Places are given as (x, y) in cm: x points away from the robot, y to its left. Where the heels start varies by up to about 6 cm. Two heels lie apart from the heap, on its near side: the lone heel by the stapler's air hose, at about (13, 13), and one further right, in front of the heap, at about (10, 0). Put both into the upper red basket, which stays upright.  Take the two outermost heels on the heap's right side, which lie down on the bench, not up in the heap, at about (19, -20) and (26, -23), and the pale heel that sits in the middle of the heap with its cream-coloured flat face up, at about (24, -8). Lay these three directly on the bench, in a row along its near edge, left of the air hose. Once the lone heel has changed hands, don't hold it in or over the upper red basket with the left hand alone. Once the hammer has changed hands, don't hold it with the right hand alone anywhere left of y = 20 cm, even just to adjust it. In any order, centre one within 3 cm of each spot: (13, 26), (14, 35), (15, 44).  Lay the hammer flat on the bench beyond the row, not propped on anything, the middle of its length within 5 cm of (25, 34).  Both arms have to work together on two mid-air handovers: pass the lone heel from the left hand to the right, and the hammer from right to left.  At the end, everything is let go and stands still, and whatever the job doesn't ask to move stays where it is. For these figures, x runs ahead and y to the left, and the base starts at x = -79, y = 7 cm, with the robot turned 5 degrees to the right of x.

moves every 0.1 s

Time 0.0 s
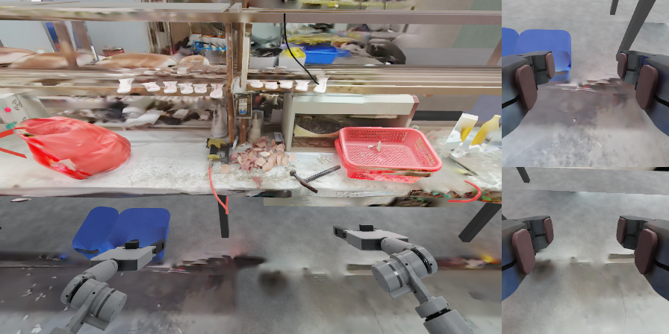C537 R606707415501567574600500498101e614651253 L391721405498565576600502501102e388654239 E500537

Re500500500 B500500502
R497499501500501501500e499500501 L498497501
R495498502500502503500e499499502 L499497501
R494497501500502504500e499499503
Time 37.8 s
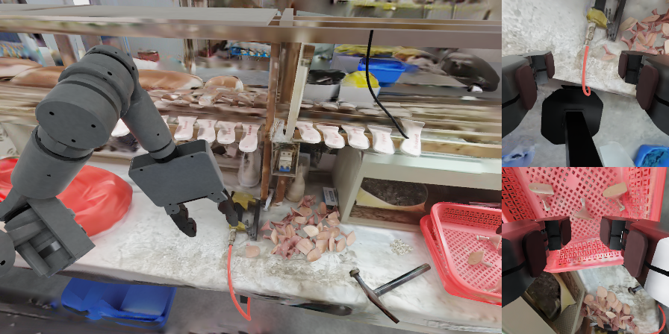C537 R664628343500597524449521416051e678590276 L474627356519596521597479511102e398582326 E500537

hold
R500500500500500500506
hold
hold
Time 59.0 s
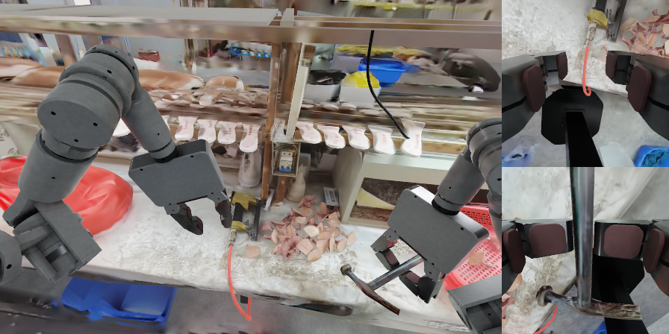C537 R599657335500600499538499408000e631613303 L474627357518596521597479511068e401584325 E500537

hold
hold
hold
hold
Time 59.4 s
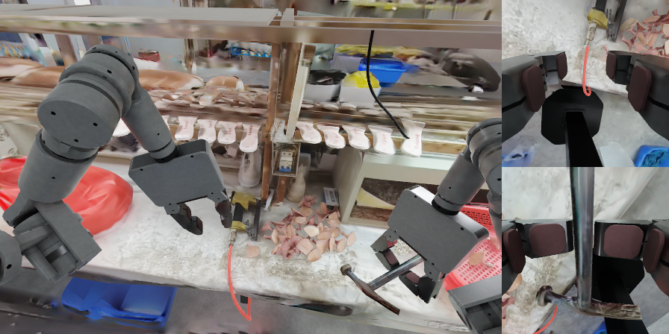C537 R599657335500600499538499408000e631613303 L474627357518596521597479511068e401584325 E500537

hold
hold
hold
hold
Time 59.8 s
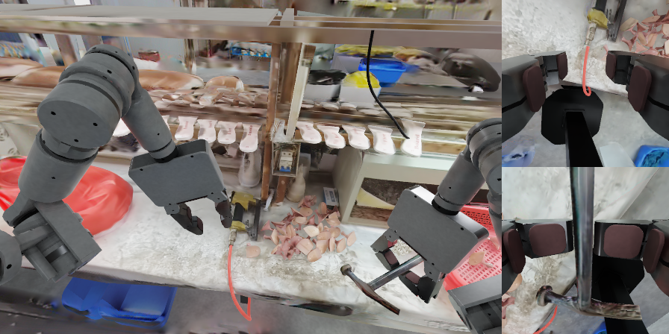C537 R599657335500600499538499408000e631613303 L474627357518596521597479511067e401584325 E500537

hold
hold
hold
hold
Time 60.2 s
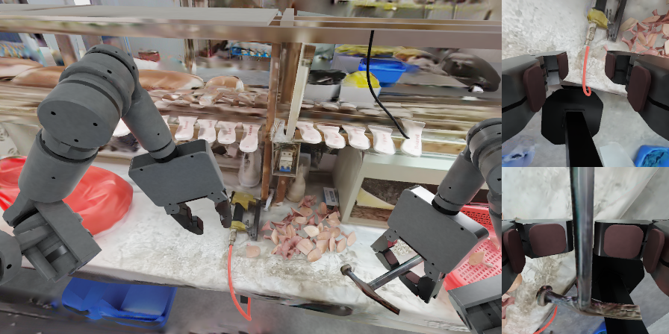C537 R599657335500600499538499408000e631613303 L474627357518596521597479511066e401584325 E500537

hold
hold
hold
hold
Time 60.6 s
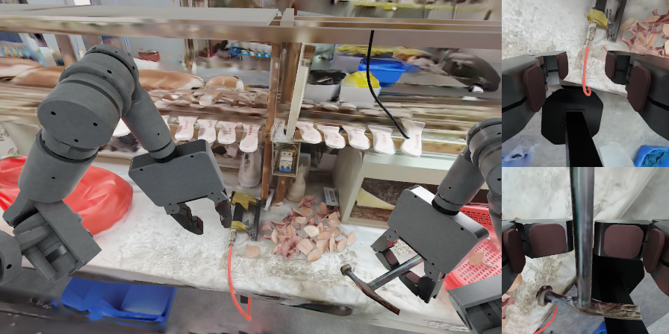C537 R599657335500600499538499408000e631613303 L474627357518596521597479511067e401584325 E500537

hold
hold
hold
hold
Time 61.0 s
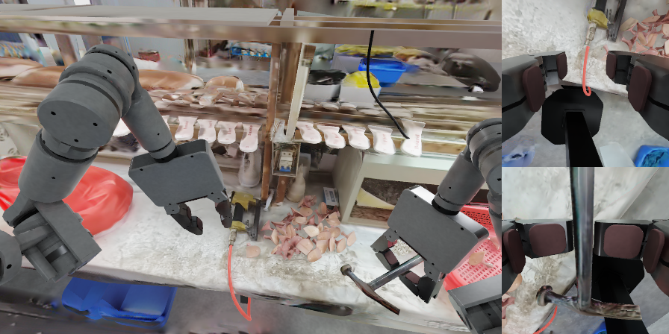C537 R599657335500600499538499408000e631613303 L474627357518596521597479511068e401584325 E500537

hold
hold
hold
hold
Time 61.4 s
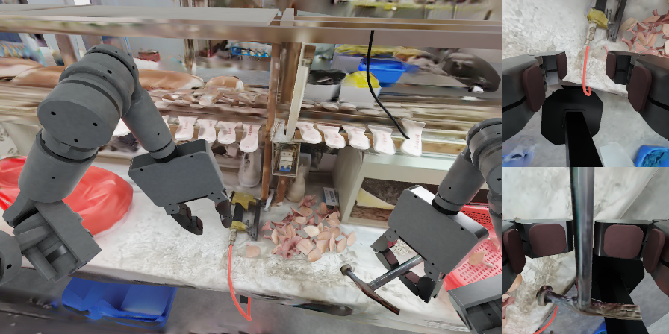C537 R599657335500600499538499408000e631613303 L474627357518596521597479511067e401584325 E500537

hold
hold
hold
hold
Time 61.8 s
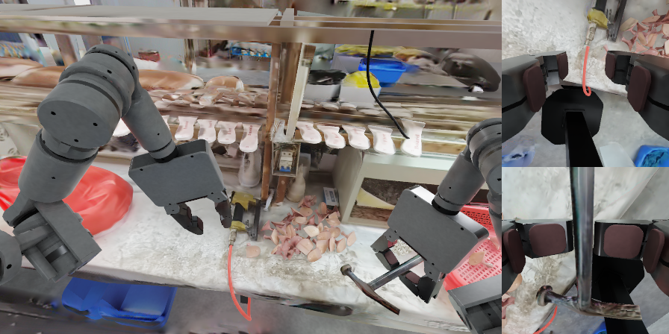C537 R599657335500600499538499408000e631613303 L474627357518596521597479511066e401584325 E500537

hold
hold
hold
hold
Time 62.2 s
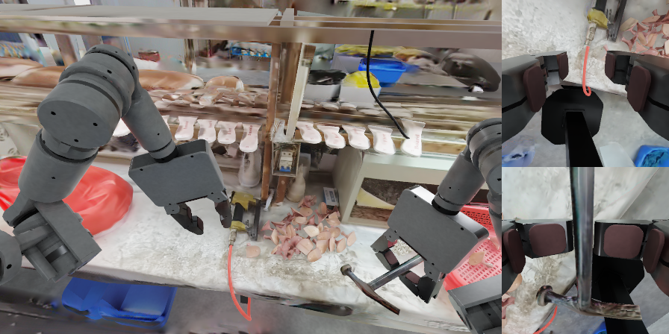C537 R599657335500600499538499408000e631613303 L474627357518596521597479511067e401584325 E500537

hold
hold
hold
hold
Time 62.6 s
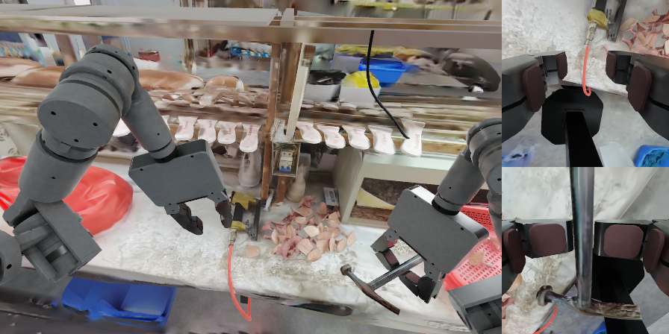C537 R599657335500600499538499408000e631613303 L474627357518596521597479511068e401584325 E500537

hold
hold
hold
hold
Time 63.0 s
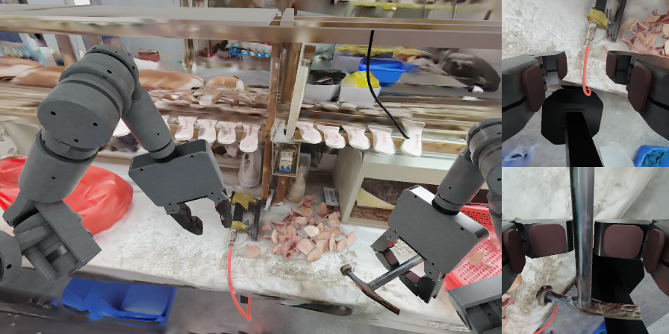C537 R599657335500600499538499408000e631613303 L474627357518596521597479511067e401584325 E500537

hold
R499500501e500500500
R495500502501502501500e498500501
R490500503501505501500e496500502
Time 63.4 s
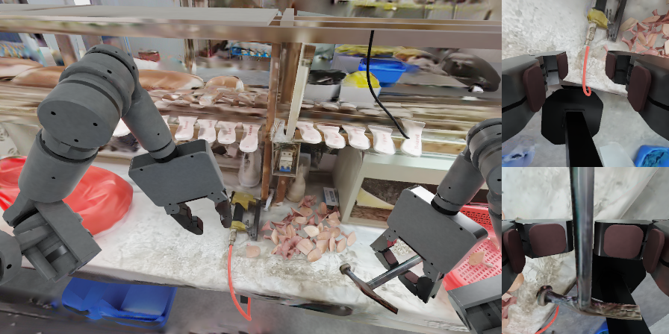C537 R597657336500600500536500407000e631613303 L474627357518596521597479511066e401584325 E500537

R484501504500508501500e493499504
R479501506500510502500e491499504
R474501507500511503500e489499505
R470501507500513503500e487499505
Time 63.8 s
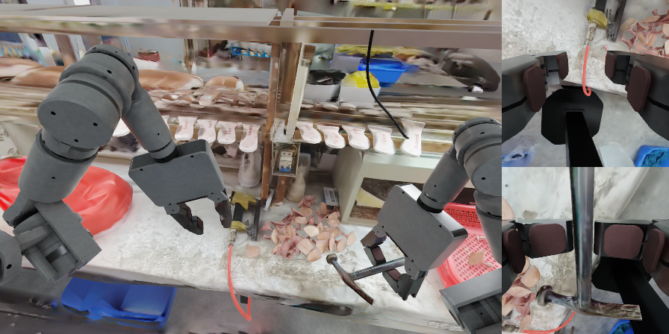C537 R588658338496600500520501402000e627613305 L474627357518596521597479511067e401584325 E500537

R467501508500515503500e485499506
R463501508500516503500e483498506
R460501508499518504500e482498506
R458500508499519504500e481498506
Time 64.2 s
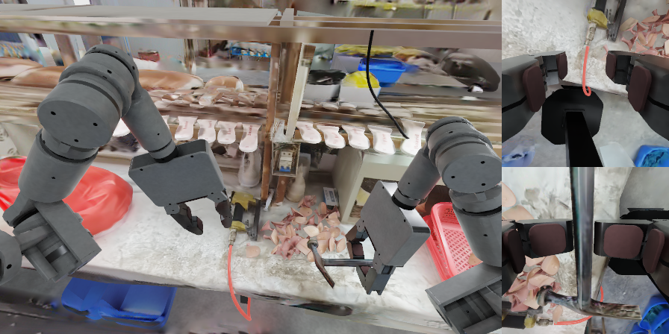C537 R572658342491600501493501400000e620612307 L474627357518596521597479511068e401584325 E500537

R456500507499520504500e480497506
R454500506499520504500e480497506
R454499506498520504500e479497505
R453498505498521505500e478496505
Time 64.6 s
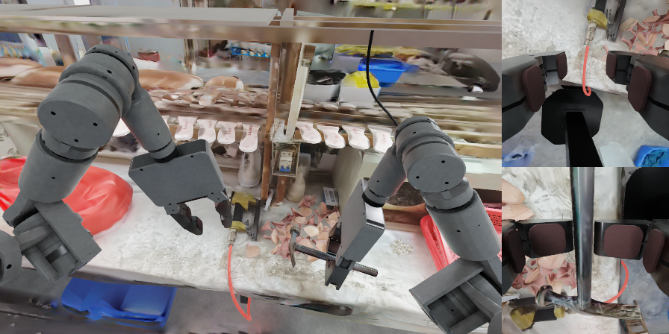C537 R553658344485599503462497408000e611611310 L474627357518596521597479511067e401584325 E500537

R452498504498521505500e479497504
R453498503498520504500e478496504
R454498502497520504500e478495504
R454497501497520505500e479495503
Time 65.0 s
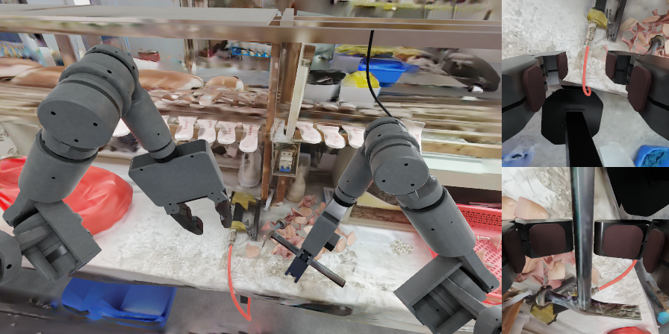C537 R533657346479598504435490425000e602609311 L474627357518596521597479511066e401584325 E500537

R456497501497520505500e480496502
R458497500497519504500e480495502
R461497499497517504500e481495502
R463496498497516504500e482495501
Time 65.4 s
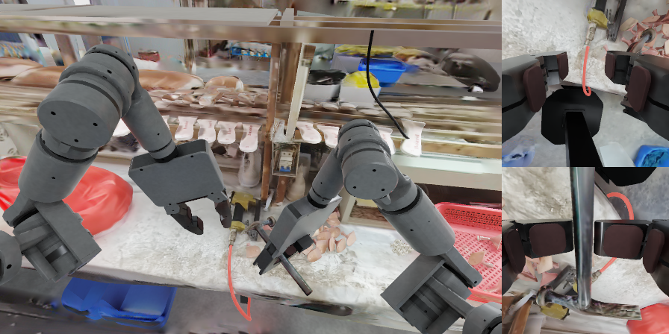C537 R516656345475597506417482447000e594607312 L474627357518596521597479511067e401584325 E500537

R466497498497515504500e483495501
R469497498498513503500e485496500
R474497498498511503500e487496500
R478497498498509502500e489496500
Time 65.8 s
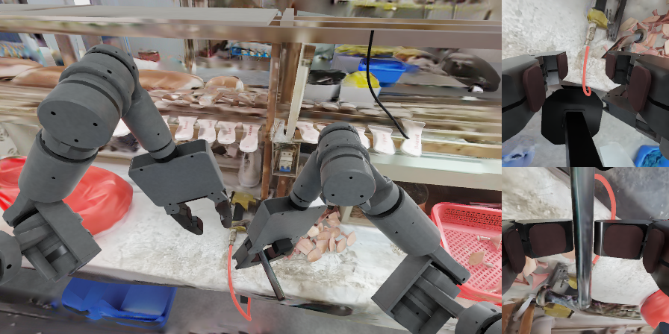C537 R504655344472596508410476465000e588606312 L474627357518596521597479511068e401584325 E500537

R482498498498508502500e491497500
R487498499499505502500e494498500
R493499500e497499500
R497500500e498499500
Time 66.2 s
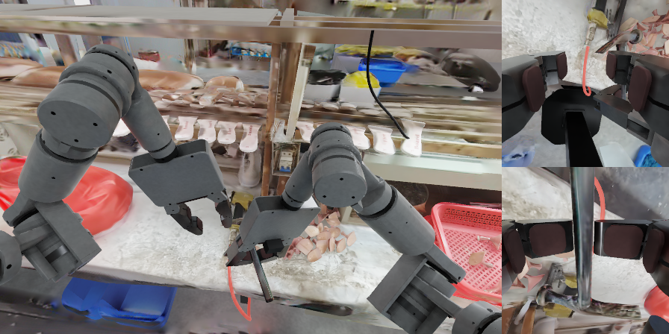C537 R499654344470595508408474471000e586605312 L474627357518596521597479511068e401584325 E500537

hold
hold
hold
hold
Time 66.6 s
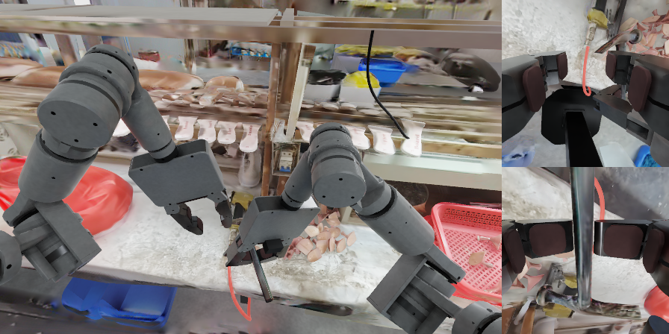C537 R499654344470595508408474471000e586605312 L474627357518596521597479511066e401584325 E500537

hold
hold
hold
hold
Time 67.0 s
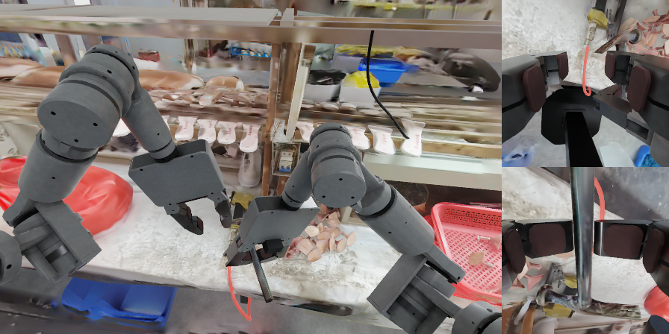C537 R499654344470595508408474471000e586605312 L474627357518596521597479511066e401584325 E500537

hold
hold
hold
hold
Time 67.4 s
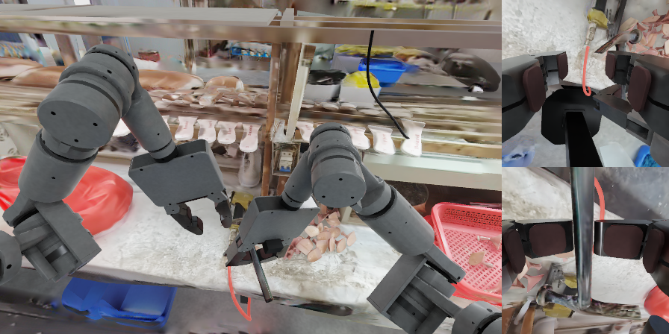C537 R499654344470595508408474471000e586605312 L474627357518596521597479511068e401584325 E500537

hold
hold
hold
hold
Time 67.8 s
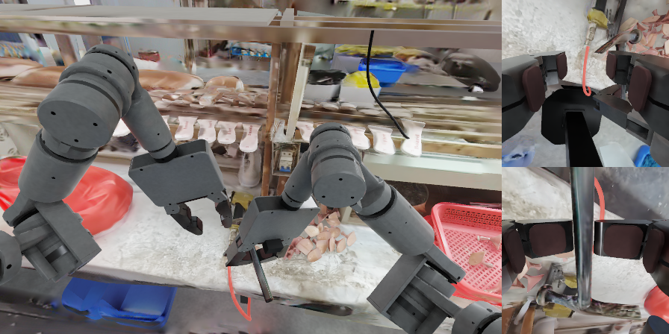C537 R499654344470595508408474471000e586605312 L474627357518596521597479511068e401584325 E500537

hold
hold
hold
hold
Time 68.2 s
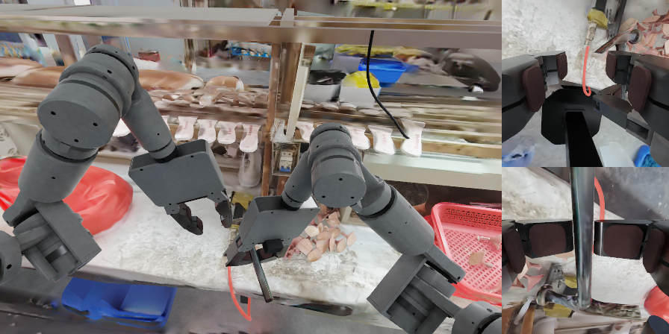C537 R499654344470595508408474471000e586605312 L474627357518596521597479511067e401584325 E500537

hold
hold
hold
hold
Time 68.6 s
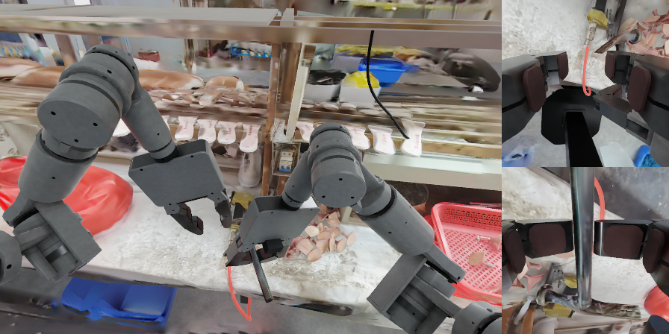C537 R499654344470595508408474471000e586605312 L474627357518596521597479511066e401584325 E500537

hold
hold
hold
hold
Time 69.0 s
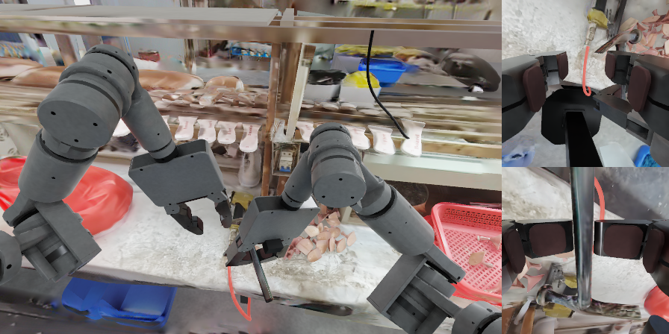C537 R499654344470595508408474471000e586605312 L474627357518596521597479511067e401584325 E500537

hold
hold
hold
hold
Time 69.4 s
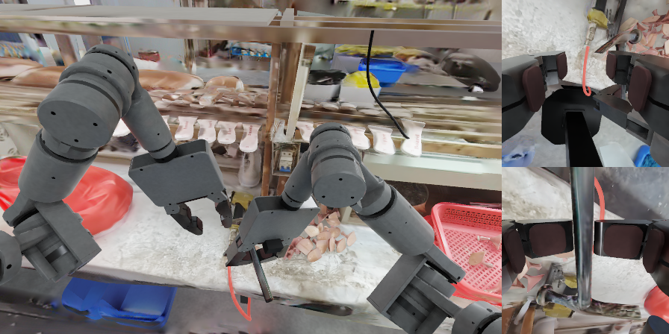C537 R499654344470595508408474471000e586605312 L474627357518596521597479511068e401584325 E500537

hold
hold
hold
hold
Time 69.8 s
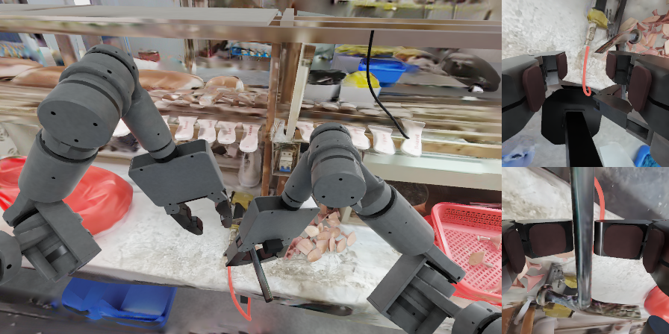C537 R499654344470595508408474471000e586605312 L474627357518596521597479511067e401584325 E500537

hold
hold
hold
hold
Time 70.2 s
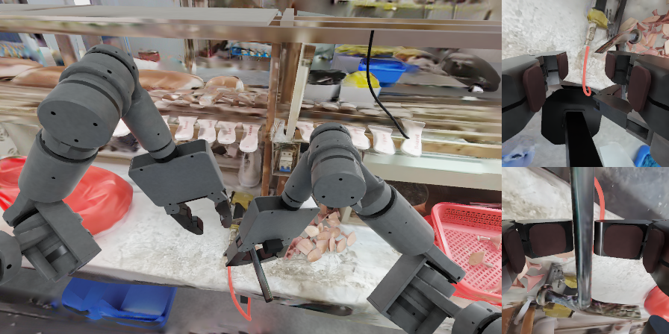C537 R499654344470595508408474471000e586605312 L474627357518596521597479511066e401584325 E500537

hold
hold
hold
hold
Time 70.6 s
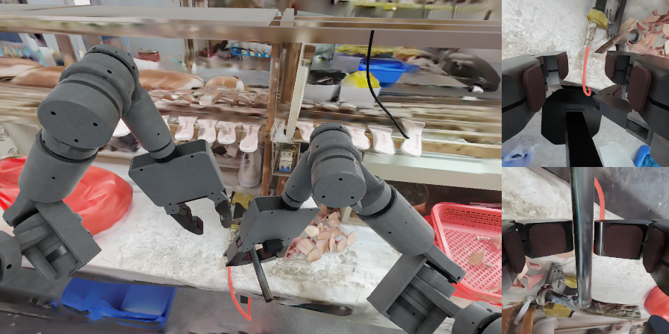C537 R499654344470595508408474471000e586605312 L474627357518596521597479511067e401584325 E500537

hold
hold
hold
hold
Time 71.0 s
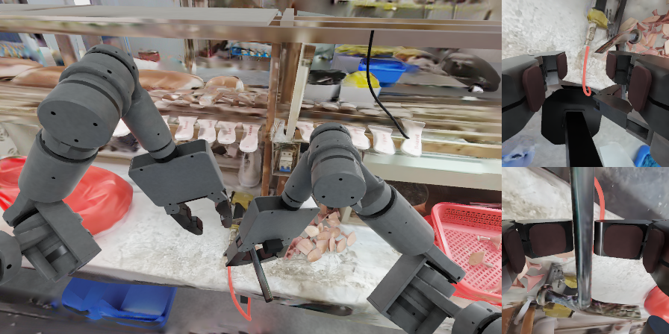C537 R499654344470595508408474471000e586605312 L474627357518596521597479511068e401584325 E500537

hold
hold
hold
hold
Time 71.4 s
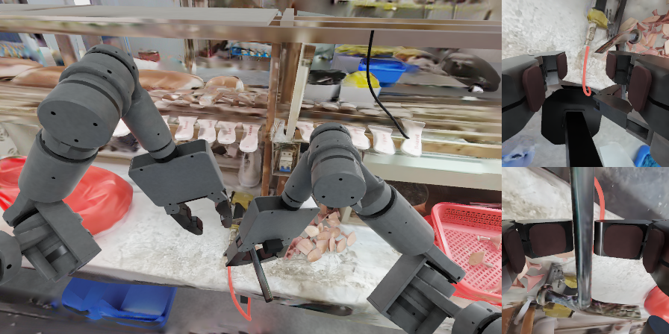C537 R499654344470595508408474471000e586605312 L474627357518596521597479511067e401584325 E500537

hold
hold
hold
hold
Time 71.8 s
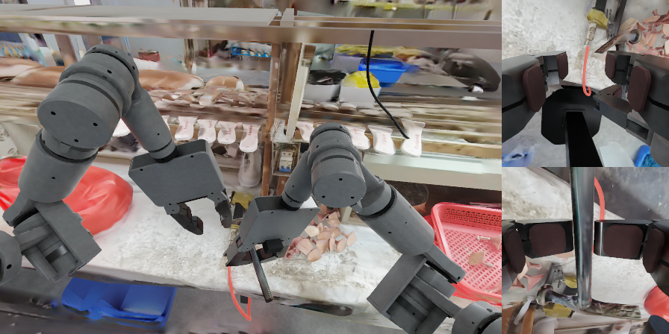C537 R499654344470595508408474471000e586605312 L474627357518596521597479511066e401584325 E500537

hold
hold
hold
hold
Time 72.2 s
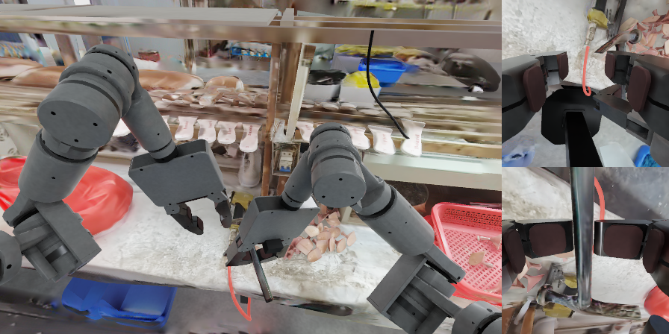C537 R499654344470595508408474471000e586605312 L474627357518596521597479511067e401584325 E500537

hold
hold
hold
hold
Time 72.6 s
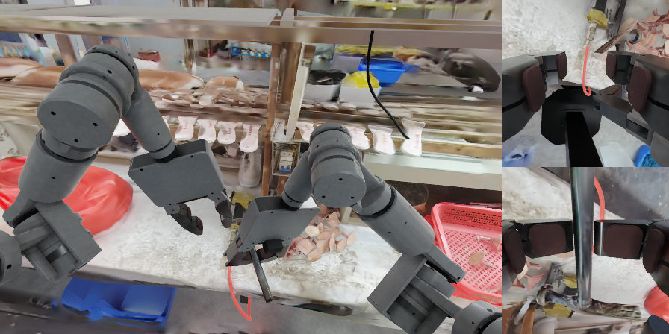C537 R499654344470595508408474471000e586605312 L474627357518596521597479511068e401584325 E500537

hold
hold
hold
hold
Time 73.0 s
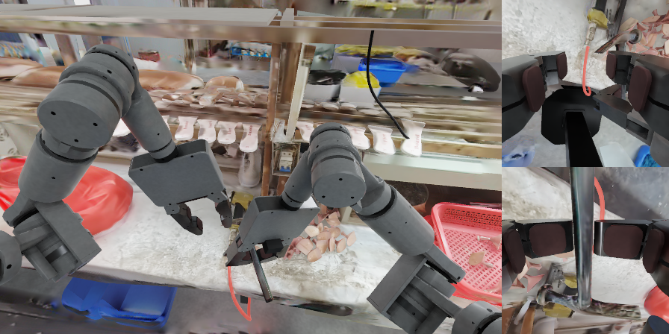C537 R499654344470595508408474471000e586605312 L474627357518596521597479511067e401584325 E500537

hold
hold
hold
hold
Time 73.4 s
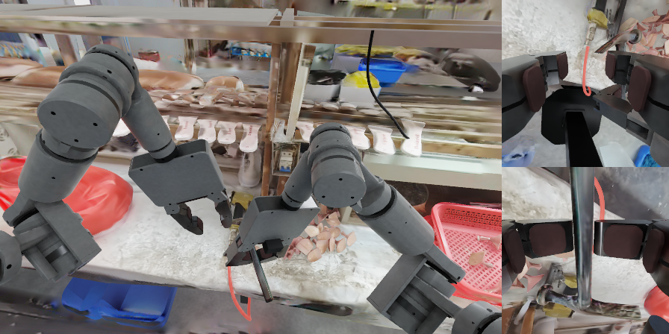C537 R499654344470595508408474471000e586605312 L474627357518596521597479511066e402584325 E500537

L507500500499499500500e505497501
L524502502497496500500e517490502
L540503503494493500500e529483502
L547503503494492500500e535479501
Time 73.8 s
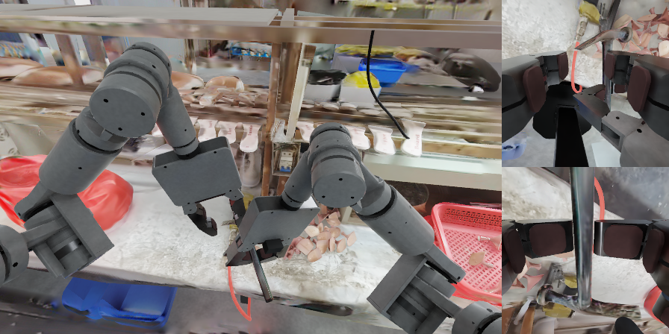C537 R499654344470595508408474471000e586605312 L485628357517597516596480519067e409580326 E500537

L543503502495492500500e532480499
L527503501497495501500e522486499
L510501500e509493499
L502500500
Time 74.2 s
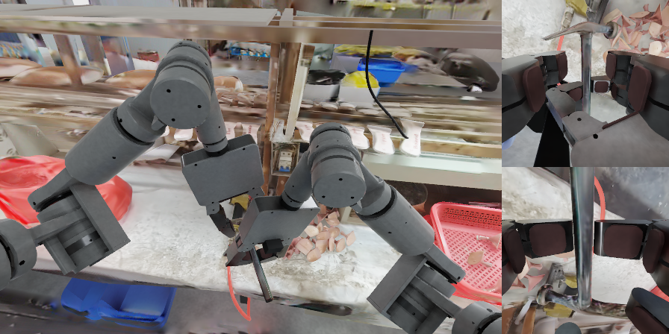C537 R499654344470595508408474471000e586605312 L495629358516598514595481526068e417574325 E500537

hold
hold
hold
hold
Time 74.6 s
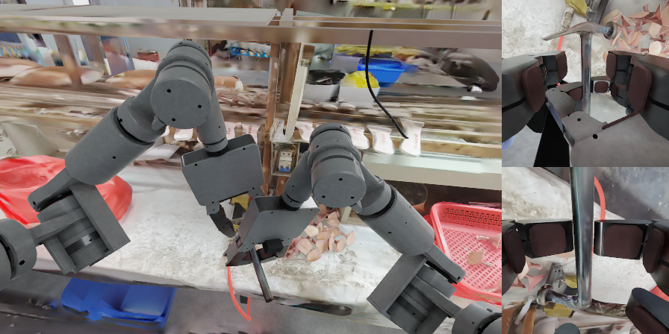C537 R499654344470595508408474471000e586605312 L495629358516598514595481526068e417574325 E500537

hold
hold
hold
hold
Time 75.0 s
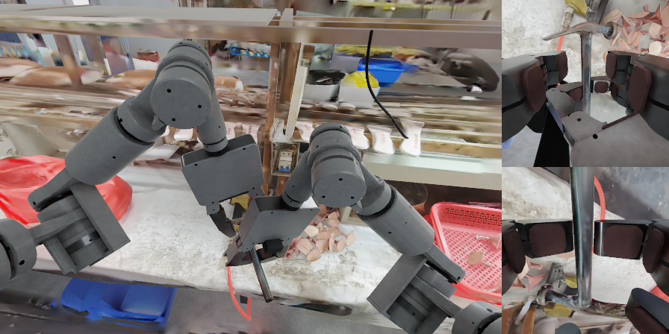C537 R499654344470595508408474471000e586605312 L495629358516598514595481526066e417574325 E500537

hold
hold
hold
hold
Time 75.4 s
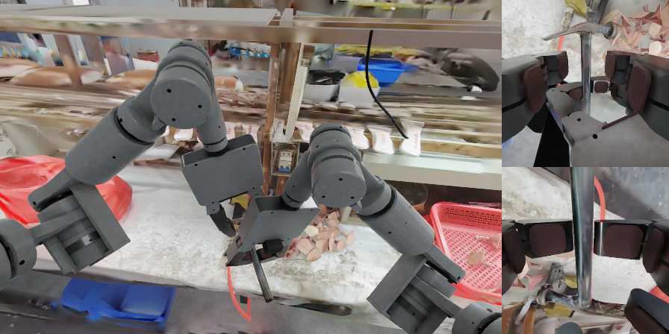C537 R499654344470595508408474471000e586605312 L495629358516598514595481526066e417574325 E500537

hold
hold
hold
hold
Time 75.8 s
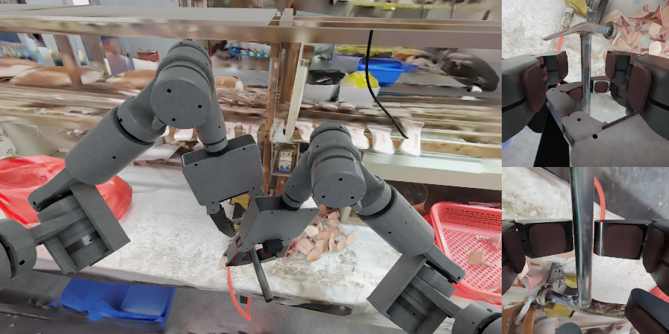C537 R499654344470595508408474471000e586605312 L495629358516598514595481526067e417574325 E500537

hold
hold
hold
hold
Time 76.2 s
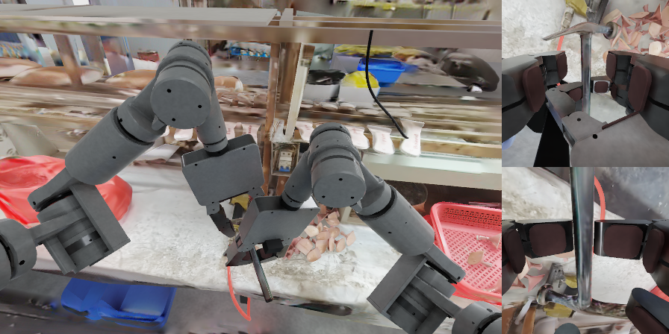C537 R499654344470595508408474471000e586605312 L495629358516598514595481526068e417574325 E500537

hold
hold
hold
hold
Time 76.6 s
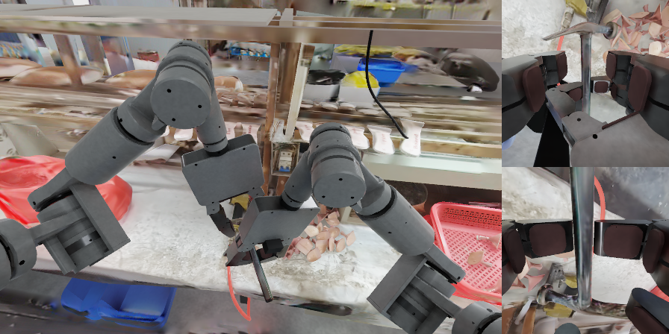C537 R499654344470595508408474471000e586605312 L495629358516598514595481526067e417574325 E500537

hold
hold
hold
hold
